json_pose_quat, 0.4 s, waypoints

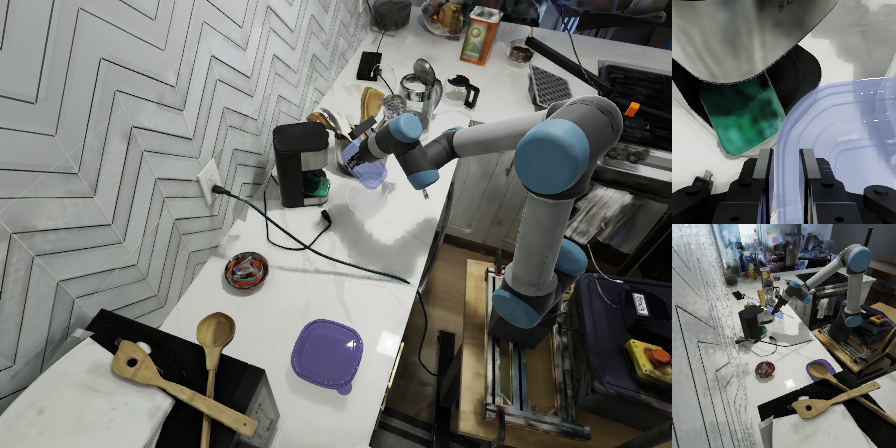R 622 -143 203, 58 -20 -79, -32 -95 0, 13. Camera 314 770 1093, 23 -59 -78, -93 -37 1
{"arm": {"position": [0.622, -0.143, 0.203], "rotation": [0.054, 0.933, -0.155, 0.319], "gripper": 0.013}}

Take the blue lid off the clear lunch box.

{"arm": {"position": [0.553, -0.102, 0.160], "rotation": [0.088, 0.969, 0.066, 0.219], "gripper": 0.000}}
